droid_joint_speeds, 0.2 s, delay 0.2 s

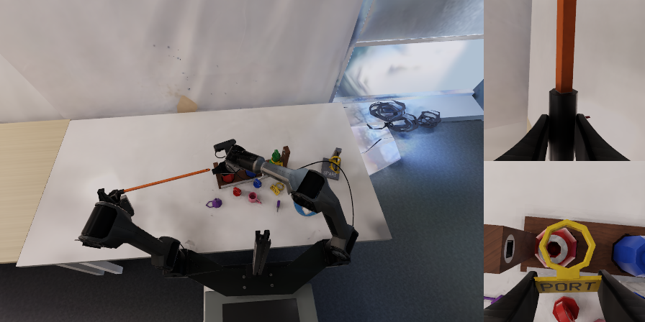R joints 55 121 -103 -13 60 41, 329 73 133, 33 11 -94, 31 -95 0, 47. L joints 75 103 -34 86 -60 56, 250 536 119, 90 8 -43, -43 -10 -90, 20. Camera -183 39 1031, 52 -1 -86, -6 -100 -3

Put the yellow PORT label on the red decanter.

[0.00, 0.01, 0.09, -0.02, -0.11, 0.01, 0.57, 0.00, 0.00, 0.00, 0.00, 0.00, 0.00, 1.00]
